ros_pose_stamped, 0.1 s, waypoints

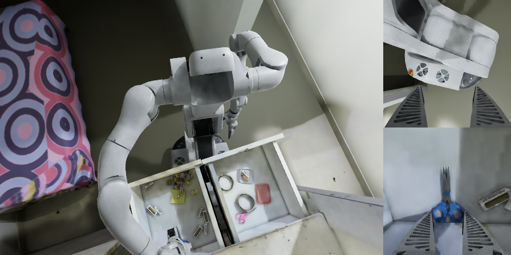R 398 -206 18, 28 4 -96, -19 98 -1, 70. L -214 184 -268, 37 -15 -92, -90 -31 -31, 119. Base. Camera 20 -102 1055, -23 3 -97, 14 99 0
right_pose: {position: {x: 0.3977, y: -0.2059, z: 0.0182}, orientation: {x: -0.094, y: 0.985, z: 0.008, w: 0.143}}
right_gripper: {position: 0.0696}
left_pose: {position: {x: -0.2140, y: 0.1844, z: -0.2683}, orientation: {x: -0.784, y: 0.587, z: -0.196, w: 0.054}}
left_gripper: {position: 0.1186}
base: {forward: 0.0000, left: 0.0000, turn_left: 0.000}

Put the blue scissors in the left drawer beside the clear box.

right_pose: {position: {x: 0.3839, y: -0.2060, z: 0.0477}, orientation: {x: -0.088, y: 0.986, z: 0.005, w: 0.141}}
right_gripper: {position: 0.0291}
left_pose: {position: {x: -0.2147, y: 0.1851, z: -0.2683}, orientation: {x: -0.783, y: 0.588, z: -0.196, w: 0.054}}
base: {forward: -0.0004, left: -0.0003, turn_left: 0.001}
